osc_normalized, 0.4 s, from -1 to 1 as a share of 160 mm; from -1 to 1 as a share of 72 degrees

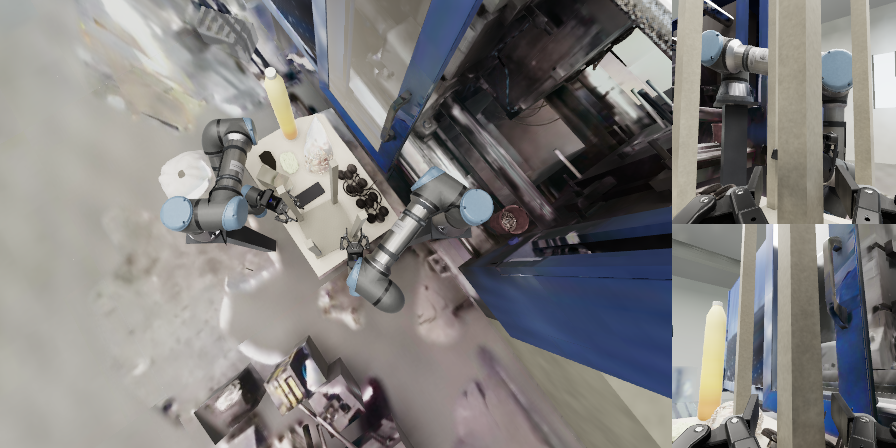R -11 -113 950, 94 4 33, 4 -100 0, 64. L 60 140 966, -44 -87 21, -89 45 1, 64. Camera -197 -26 2188, 17 0 -99, -2 -100 0

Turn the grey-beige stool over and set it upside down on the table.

[-0.388, -0.017, 0.254, 0.001, 0.002, 0.000, -1.00, 0.173, 0.351, 0.257, -0.002, -0.001, -0.001, -1.00]
